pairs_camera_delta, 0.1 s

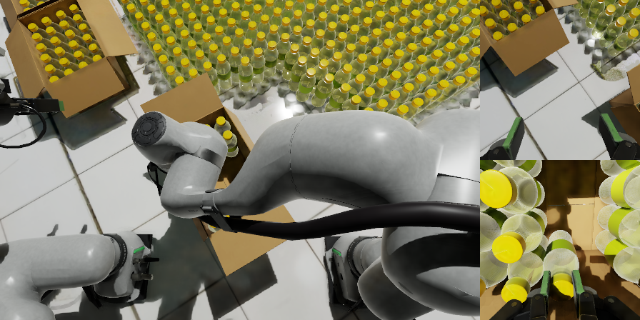R -149 40 786, 4 28 96, 48 83 -27, 30. L -467 -127 607, 3 -21 98, 100 -1 -4, 91. Camera 929, -4 -28 -96

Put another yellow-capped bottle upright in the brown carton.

R: position x=-3 y=-1 z=+5 rotation rx=-0.3 ry=-0.3 rz=+0.2 grip=-30
